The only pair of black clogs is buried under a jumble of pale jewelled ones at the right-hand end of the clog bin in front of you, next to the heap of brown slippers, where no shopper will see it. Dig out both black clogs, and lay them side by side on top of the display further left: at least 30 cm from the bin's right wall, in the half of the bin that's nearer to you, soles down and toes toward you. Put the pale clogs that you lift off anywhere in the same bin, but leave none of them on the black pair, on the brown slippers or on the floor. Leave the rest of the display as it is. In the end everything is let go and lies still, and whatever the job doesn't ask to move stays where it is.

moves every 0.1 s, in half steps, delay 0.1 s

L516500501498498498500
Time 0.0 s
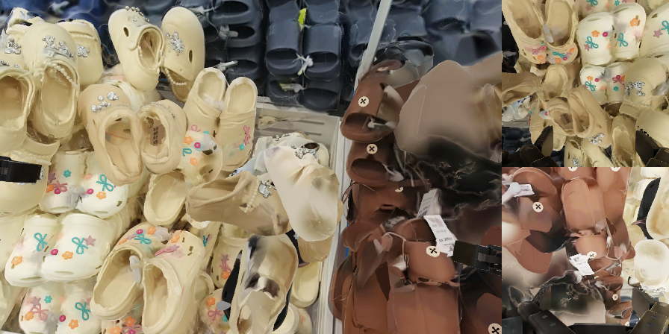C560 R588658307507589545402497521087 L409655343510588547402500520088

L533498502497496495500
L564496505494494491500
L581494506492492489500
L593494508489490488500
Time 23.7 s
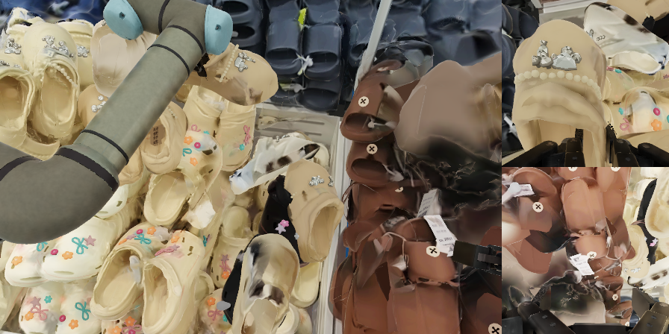C560 R588658307507589545402497521087 L474705441520598501469507405025

L495534517
L496532513
L497532507
L497534505500502500490
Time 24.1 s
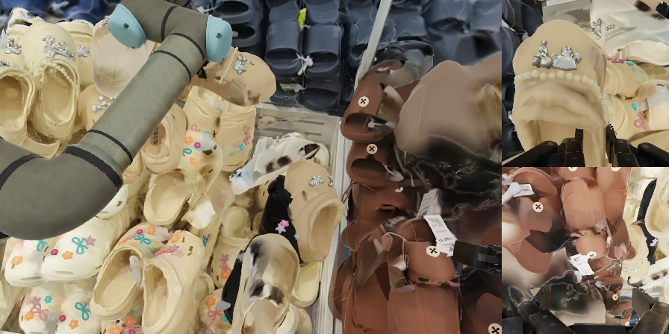C560 R588658307507589545402497521087 L474711445519598503468509406025

L496532503
L499532504
L500520502
L500510502
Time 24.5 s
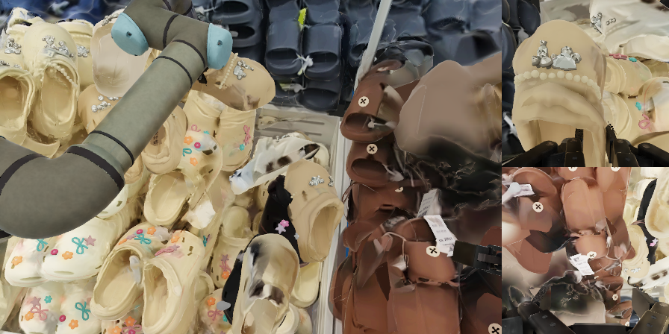C560 R588658307507589545402497521087 L473716446520598503467510406025

L500506498
L500506498
L500506498
L500506498
L500506498
L500506498
L500506498
L500506498
L500506498
L500506498
L500504498
L500506498500500500537
L500506498500500500537
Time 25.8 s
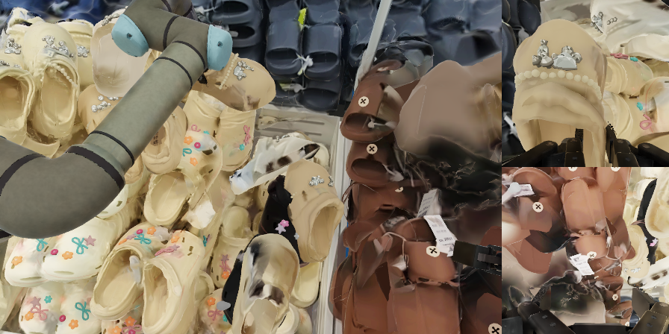C560 R588658307507589545402497521087 L473716446520598504467510406025

L500506498500500500537
L500500500500500500528
L496480499500500500515
L494460499
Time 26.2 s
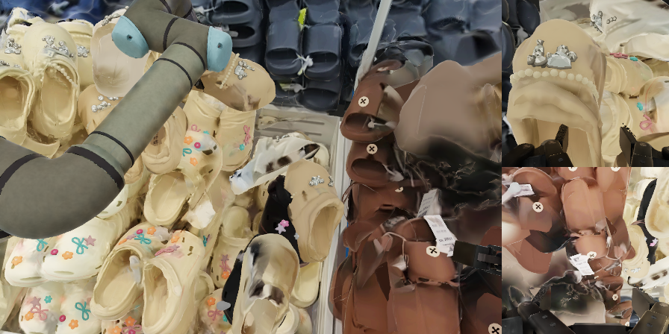C560 R588658307507589545402497521087 L473717446520598503467510406061

L491432487502504502500
L490416480504506501500
L501444433511520504500
L513480393518530507500
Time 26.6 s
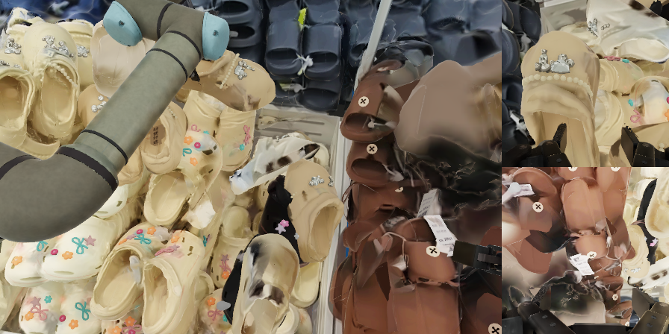C560 R588658307507589545402497521087 L472706443519598504464511407062

L525514360522540510500
L525518362522540510500
L527528360520540510500
L527528360521540512500
